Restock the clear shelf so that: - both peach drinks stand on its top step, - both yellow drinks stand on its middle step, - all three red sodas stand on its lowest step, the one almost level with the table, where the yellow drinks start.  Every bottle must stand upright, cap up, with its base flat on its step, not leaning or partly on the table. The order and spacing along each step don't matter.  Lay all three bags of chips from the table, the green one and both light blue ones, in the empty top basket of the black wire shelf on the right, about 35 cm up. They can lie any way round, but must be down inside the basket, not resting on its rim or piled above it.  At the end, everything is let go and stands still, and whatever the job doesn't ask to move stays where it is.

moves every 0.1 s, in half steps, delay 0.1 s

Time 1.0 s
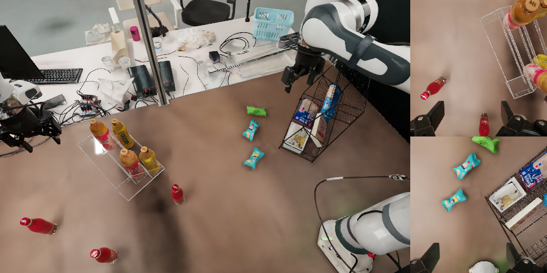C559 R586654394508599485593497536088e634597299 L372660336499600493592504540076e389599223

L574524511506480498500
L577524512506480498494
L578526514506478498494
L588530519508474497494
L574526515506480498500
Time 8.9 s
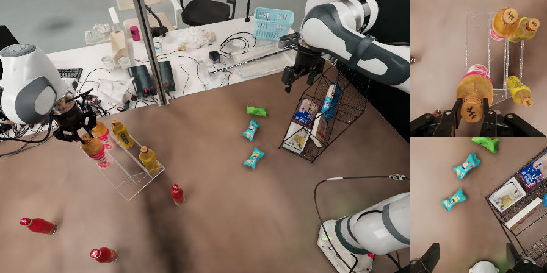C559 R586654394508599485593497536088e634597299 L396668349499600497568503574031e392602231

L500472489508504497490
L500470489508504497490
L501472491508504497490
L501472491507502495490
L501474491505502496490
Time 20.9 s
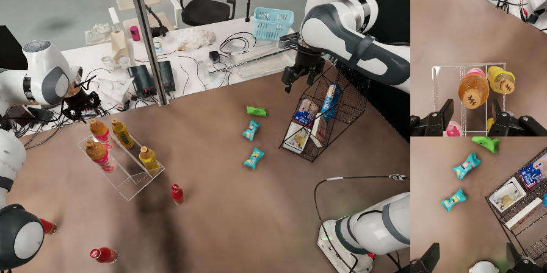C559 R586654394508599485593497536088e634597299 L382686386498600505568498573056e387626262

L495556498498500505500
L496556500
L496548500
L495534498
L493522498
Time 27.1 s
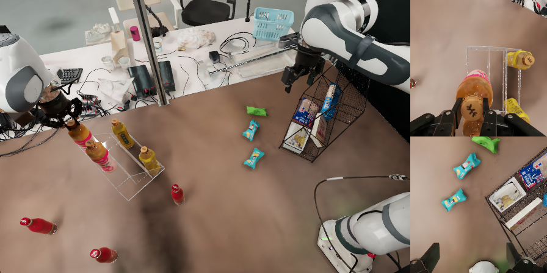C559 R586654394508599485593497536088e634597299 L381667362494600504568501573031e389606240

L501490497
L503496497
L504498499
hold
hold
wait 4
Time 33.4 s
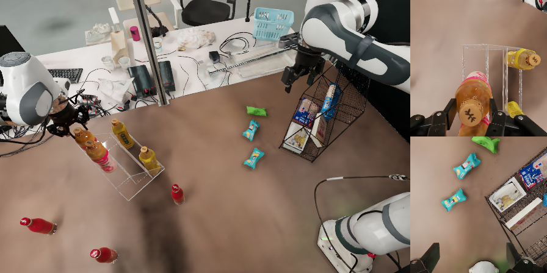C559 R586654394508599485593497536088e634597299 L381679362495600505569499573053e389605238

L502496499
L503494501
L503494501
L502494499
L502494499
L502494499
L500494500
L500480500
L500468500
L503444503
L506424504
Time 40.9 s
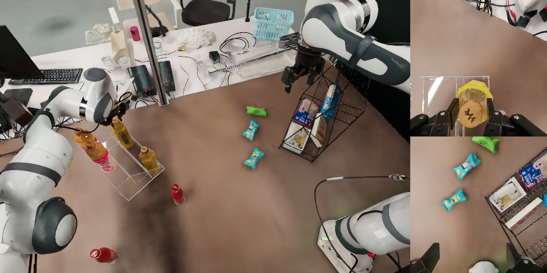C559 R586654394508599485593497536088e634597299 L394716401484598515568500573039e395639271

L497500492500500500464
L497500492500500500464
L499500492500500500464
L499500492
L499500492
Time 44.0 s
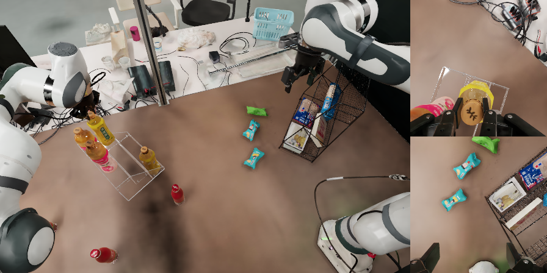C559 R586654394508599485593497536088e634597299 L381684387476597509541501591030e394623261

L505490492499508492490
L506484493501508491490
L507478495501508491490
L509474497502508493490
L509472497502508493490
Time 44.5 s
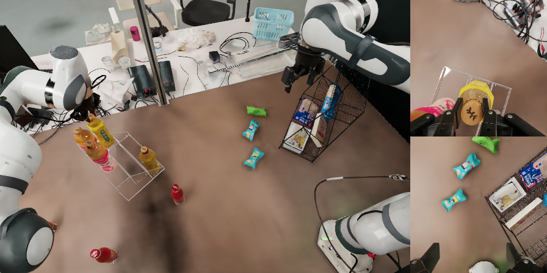C559 R586654394508599485593497536088e634597299 L380687386476597509542502591030e394623260

L509472497502508493490
L509472497502508493490
L509472497502508493490
L509474497502506493490
L505482496500504494490
L501494497
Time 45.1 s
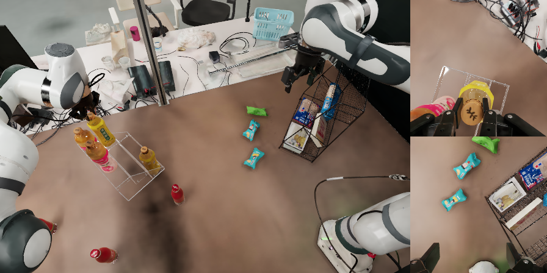C559 R586654394508599485593497536088e634597299 L381684386479597510544500590030e394622259

hold
L501506497
L502506499
L502504499
hold
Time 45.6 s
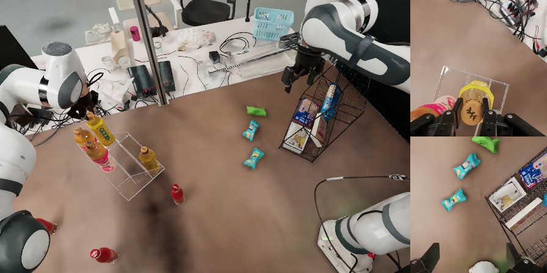C559 R586654394508599485593497536088e634597299 L381683386479597510545500590030e393621259

hold
L501508504
L500512506
L498518507
L499522509
L500522511
L500524513
L500526513
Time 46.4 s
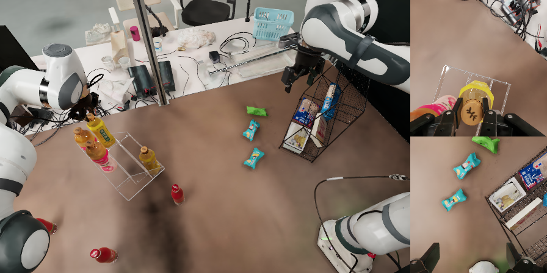C559 R586654394508599485593497536088e634597299 L381685385480597509545501590030e393621259

L500524513
L500526513
L502526512
L502524512
L502524512
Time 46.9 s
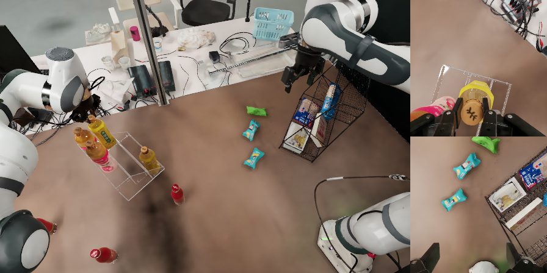C559 R586654394508599485593497536088e634597299 L381688385480597509545501589030e393621259

L500524513
L500522513
L500524513
L500526513
L500524513
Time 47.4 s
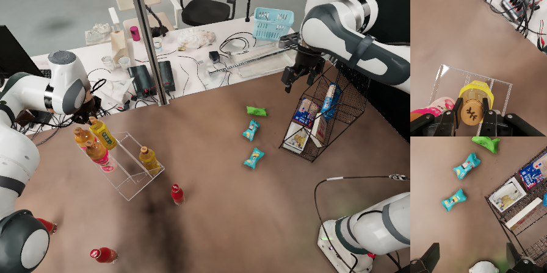C559 R586654394508599485593497536088e634597299 L381691385480598509545501589030e393621259

L500524511
L500526511
L500522511
L500524511
L499524509
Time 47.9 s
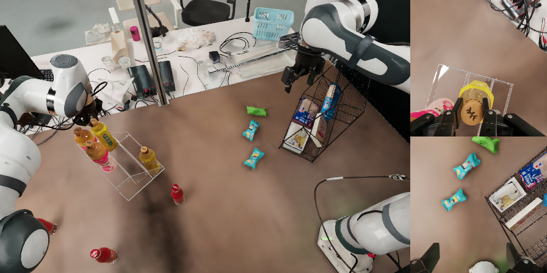C559 R586654394508599485593497536088e634597299 L381694385480598509546501589030e393621259

L502520510
L502514510
L501514508
L501514508
L501514508
L501514508
L501514508
L501514508
L501514508
L501514508
L503514508
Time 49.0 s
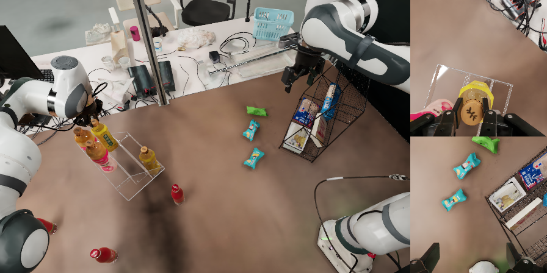C559 R586654394508599485593497536088e634597299 L381695386480598510546500589030e393621259

L502514506
L502514506500498500526
L502514506500498500526
L502514506500498500527
L501514504500498500520
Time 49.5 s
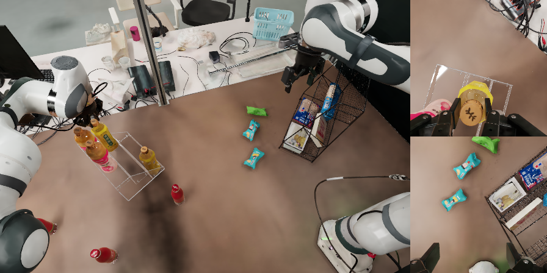C559 R586654394508599485593497536088e634597299 L381695386480597510545500589042e393622259

L501514502498498501508
L500510500
L500508500
L500504500
hold
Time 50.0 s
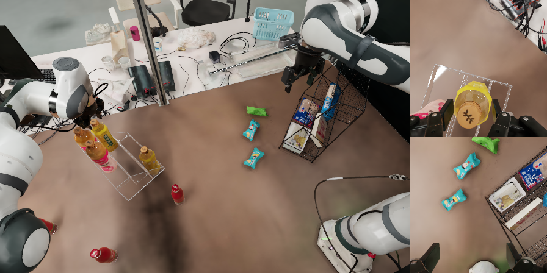C559 R586654394508599485593497536088e634597299 L381697387480597510545500589057e393622259

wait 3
L500490500
L500474500
L506444498
L511420494
L541412478497504497500
L572416465494510496500
L593444453493514492500
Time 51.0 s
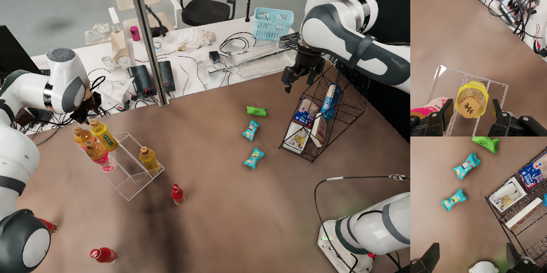C559 R586654394508599485593497536088e634597299 L383687387480597511544499590057e393622259

L601468444490518491500
L597490441490520489500
L566500448490516491500
L559514446490516491500
L563522445490518491500
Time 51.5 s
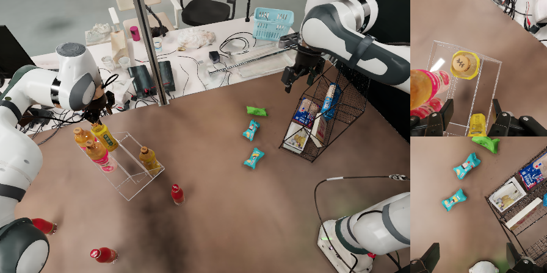C559 R586654394508599485593497536088e634597299 L400682382486599510550499587057e397618256

L572530441490522489500
L561522452493518492500
L563524451493520492500
L567524450495520491500
L576530446494522489500
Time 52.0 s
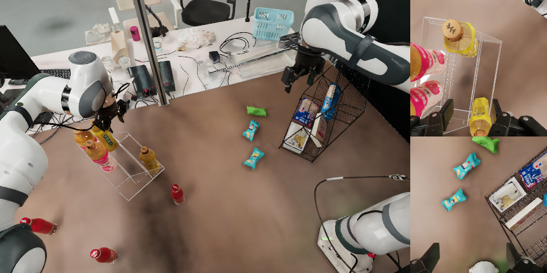C559 R586654394508599485593497536088e634597299 L411689376492600505556500583057e398616253

L560520454495518493500
L561522452495518493500
L566522452495518491500
L569526451495520491500
L556520456495518493500
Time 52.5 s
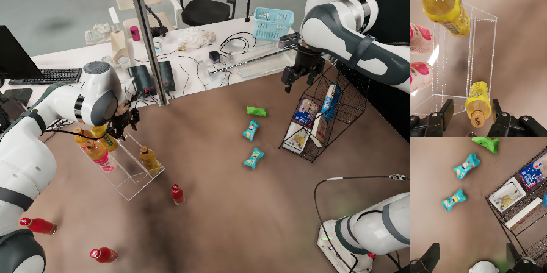C559 R586654394508599485593497536088e634597299 L423695370497600502562500578057e400615252

L547520461496514495500
L538518465499512496500
L533518469499510496500
L529516470499508496500
L526512471499508498500
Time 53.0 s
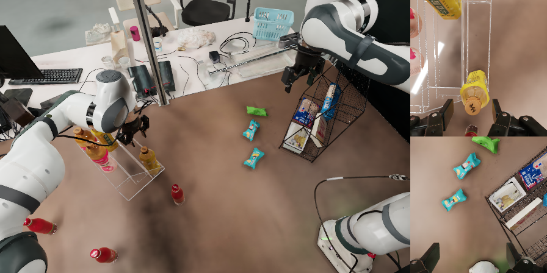C559 R586654394508599485593497536088e634597299 L431701366499600500566501575057e401615251

L521504475501506497500
L515504477
L511504479
L509506479
L509508479
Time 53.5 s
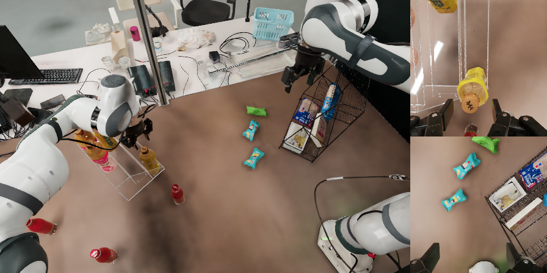C559 R586654394508599485593497536088e634597299 L434704365500600500567500574057e402615251

L509508479
L508502480
L508498482
L506492483
L507490485
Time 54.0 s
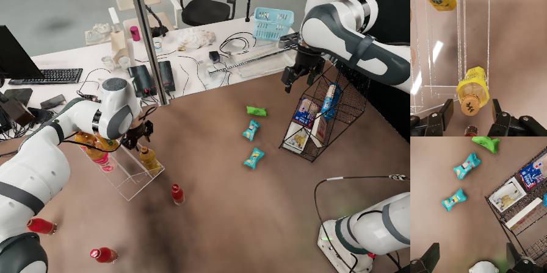C559 R586654394508599485593497536088e634597299 L434706364500600500567500574057e402615251

L507490485
L507490485
L507490485
L507490485
L507492485
L503494486
L501498491
L500500496
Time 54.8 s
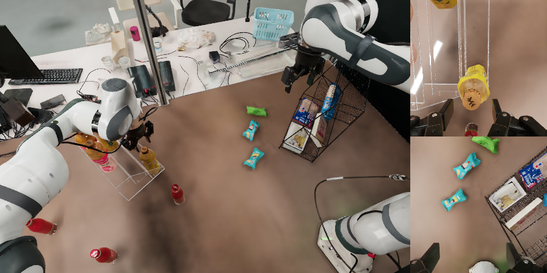C559 R586654394508599485593497536088e634597299 L435705363500600500568500574057e402613250

hold
hold
hold
L499512498
L499522498
L499538496
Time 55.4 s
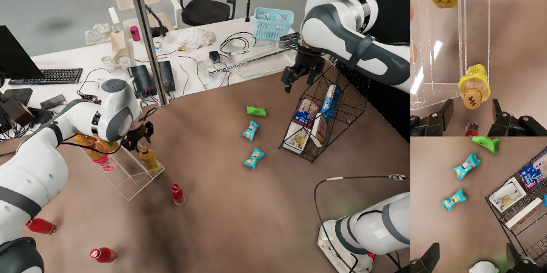C559 R586654394508599485593497536088e634597299 L435705362500600500568500574057e402613249

L497550497
L496550500
L494546502
L496534506
L497528510
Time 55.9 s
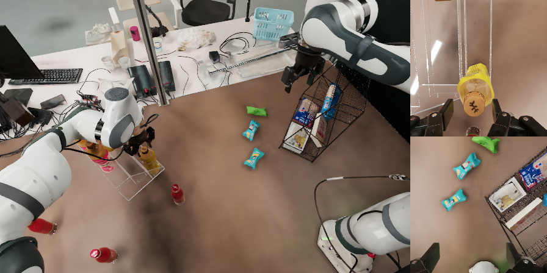C559 R586654394508599485593497536088e634597299 L435713361500600500568500573057e402613249

L498518511498502501460
L496514512498502501460
L496510512500502500460
L496508512500502500460
L496510512500502500469
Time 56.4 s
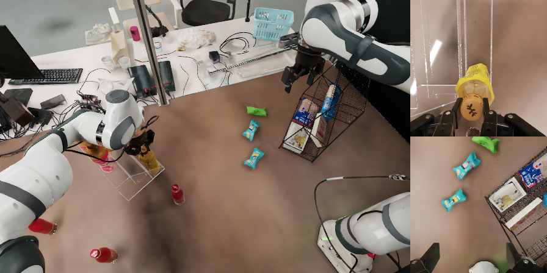C559 R586654394508599485593497536088e634597299 L435714360501600500568500573031e402613250

L496510512500502500470
L496510512500502500470
L496508512
L496510512
L496508512
L496508512
L498496511
L499482513
L499460515
L500440517
L499408522498516501490
L499382526498528501490
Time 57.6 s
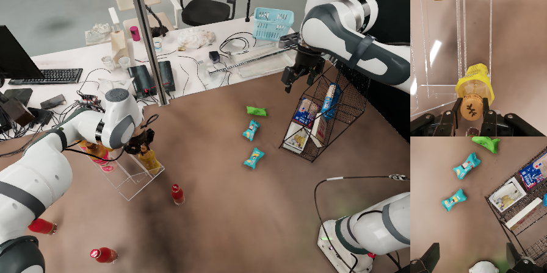C559 R586654394508599485593497536088e634597299 L435712361501600500568499573031e402613250

L500358528500538500490
L502346529500544500490
L499352522500540500490
L495364515500534500490
L476394492500522500490
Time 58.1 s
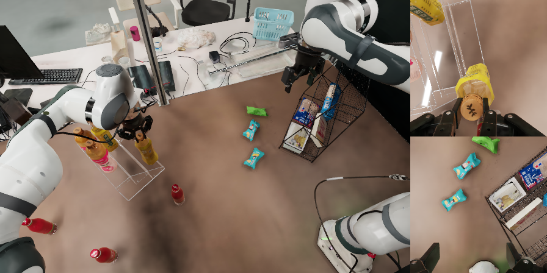C559 R586654394508599485593497536088e634597299 L435691365500600500583500555031e402613249

L456420474498514501490
L437444451498506501490
L432458438
L436468432
L453472441
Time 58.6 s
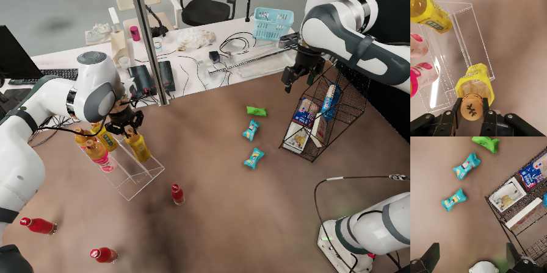C559 R586654394508599485593497536088e634597299 L428681361500600499587500549030e400610245

L463482452
L473488463
L476494470
L478494476
L480490480
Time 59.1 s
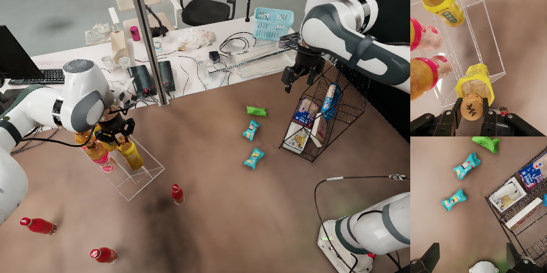C559 R586654394508599485593497536088e634597299 L422682353500600498587501549030e397605237

L482488485
L486488490
L486490492
L490490495
L490486497
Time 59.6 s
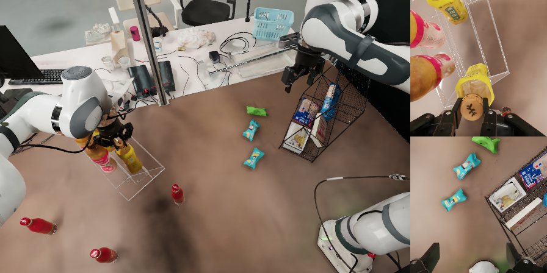C559 R586654394508599485593497536088e634597299 L421685351500600498587501549030e397604235

L490480497
L493474498
L493472498
L494470500
L494470500
L494472500
L494472500
L494472500
L494472500
L494472500
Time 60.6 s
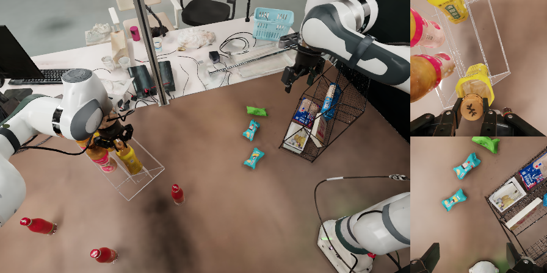C559 R586654394508599485593497536088e634597299 L420686351500600498587501549030e397603235

L494476500
L496482500
L497492499
hold
L501504497
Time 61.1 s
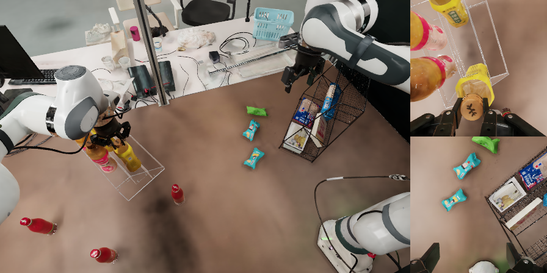C559 R586654394508599485593497536088e634597299 L419683351500600501587500549030e397603233

L501504497
hold
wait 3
L503504497
L507508495
L506508493
